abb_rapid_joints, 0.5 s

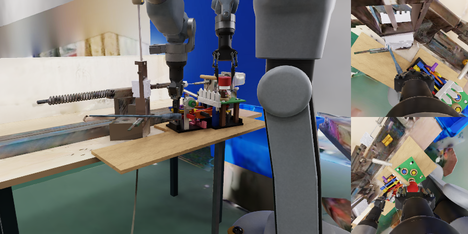R joints -116 -61 64 133 -114 28 17, 227 -73 185, -10 20 -97, -94 -33 2, 48. L joints -11 -49 70 -111 -153 5 -68, 355 79 79, 5 -9 -99, 16 -98 10, 0. Camera -71 926 307, 44 -86 -25, -89 -45 0
T_ROB_R: MoveAbsJ [-115.9,-61.4,64.4,133.0,-113.5,28.0,16.6], vmax, fine, tool0;
T_ROB_R: g_MoveTo 47.9;
T_ROB_L: MoveAbsJ [-11.0,-48.6,70.5,-111.0,-153.0,4.7,-68.1], vmax, fine, tool0;
T_ROB_L: g_MoveTo 0.0;

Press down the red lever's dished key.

T_ROB_R: MoveAbsJ [-117.5,-64.2,62.2,131.9,-112.8,25.9,13.5], vmax, fine, tool0;
T_ROB_R: g_MoveTo 2.9;
T_ROB_L: MoveAbsJ [-9.7,-48.5,69.2,-110.8,-152.6,5.0,-68.8], vmax, fine, tool0;
